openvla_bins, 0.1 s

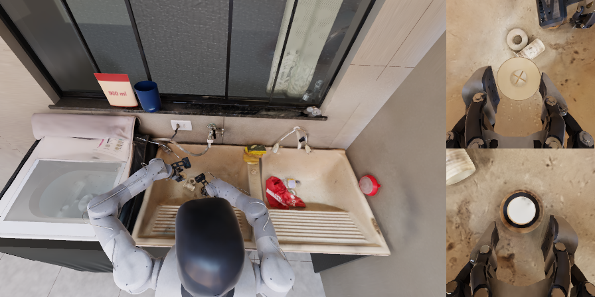R -121 300 1388, -31 26 91, 79 -46 40, 60. L -262 176 1255, 35 28 89, 45 78 -42, 55. Camera 1292, 3 -63 -78

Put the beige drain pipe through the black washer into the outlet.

131 125 121 128 128 128 121 128 128 128 128 128 128 81
